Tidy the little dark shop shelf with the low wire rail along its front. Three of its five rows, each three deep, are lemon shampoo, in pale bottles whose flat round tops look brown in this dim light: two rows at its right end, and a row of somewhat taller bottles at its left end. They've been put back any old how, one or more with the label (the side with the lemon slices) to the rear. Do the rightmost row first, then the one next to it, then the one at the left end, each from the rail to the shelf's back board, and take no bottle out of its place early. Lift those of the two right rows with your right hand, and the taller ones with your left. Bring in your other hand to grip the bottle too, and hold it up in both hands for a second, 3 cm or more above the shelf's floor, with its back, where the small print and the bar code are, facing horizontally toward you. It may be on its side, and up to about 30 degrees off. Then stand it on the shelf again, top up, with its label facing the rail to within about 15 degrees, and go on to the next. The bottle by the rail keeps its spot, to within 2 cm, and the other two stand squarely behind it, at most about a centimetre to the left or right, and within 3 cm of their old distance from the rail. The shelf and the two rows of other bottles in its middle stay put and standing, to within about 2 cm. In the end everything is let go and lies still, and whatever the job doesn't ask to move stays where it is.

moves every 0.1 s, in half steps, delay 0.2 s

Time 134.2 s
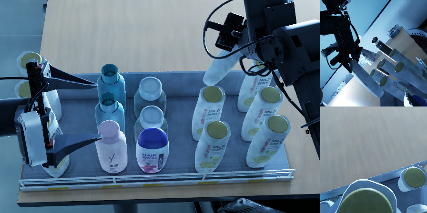C558 R548647377496571571595525480039 L486640329599500512507580441084

R472436470513486547490 L502496496452498495500
R468448466511484549490 L500496496452498495500
R466454464511484551490 L500496498452498495500
R464454462513482551490 L500498498452498495500
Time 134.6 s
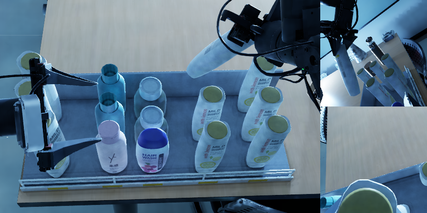C558 R546638370474564572586550487039 L486639329599501512509561421084

R462456460513482551490 L502496498454498493500
R460458458511482551490 L502494498454498493500
R460462456511480551490 L500494498454498493500
R463466454511480551490 L500496498454498495500
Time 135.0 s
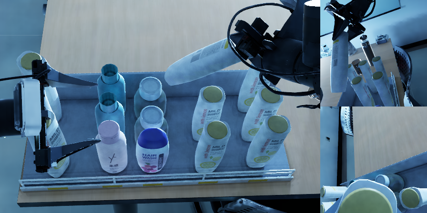C558 R542636362453554570570571492039 L486639329599501512511535407084

R463470452509480551490 L500496498454498495500
R461472450509480549490 L500496498454498493500
R461472448509480549490 L500494496454498493500
R463474446507480550490 L500494496456498493500
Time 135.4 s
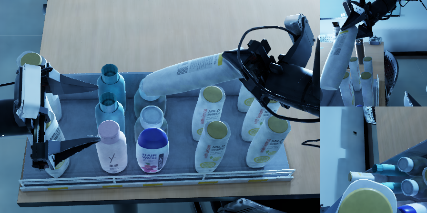C558 R538637352435540565549587496039 L486639328599501513513507401084

R467472450507480546490 L500496498462498496500
R471470454510482541490 L502498498468500496500
R476470463510486535490 L502498498476500497500
R483468477511490523490 L500496500488500497500
